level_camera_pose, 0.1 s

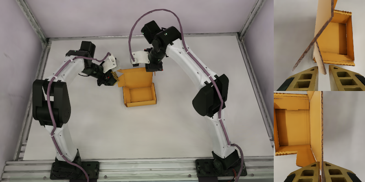R 30 767 544, -28 95 15, -10 -18 98, 1. L -117 823 518, 71 70 4, 21 -16 -96, 11. Camera 943, -2 87 48, 100 3 0
R507692386472595515490482598001 L471706380571570504521484404011

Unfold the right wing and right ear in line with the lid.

R507692386472595515490482598000 L471702383569571515528492404010
